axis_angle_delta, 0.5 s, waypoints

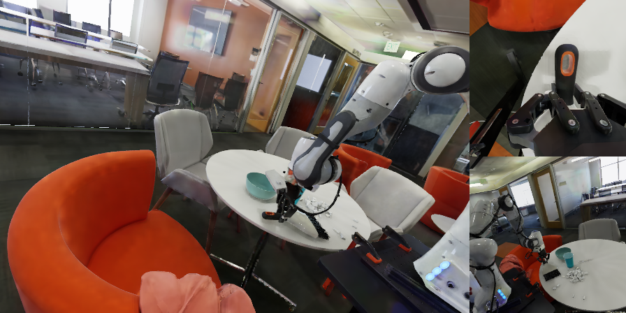R 460 180 37, -2 -1 -100, 94 -33 -2, 36. Camera -75 892 558, 75 -56 -37, -48 -83 30

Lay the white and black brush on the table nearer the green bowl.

position: 1.5 0.6 -1.2; rotation: 0.51 -0.85 -0.10 1.4; gripper: 0.0
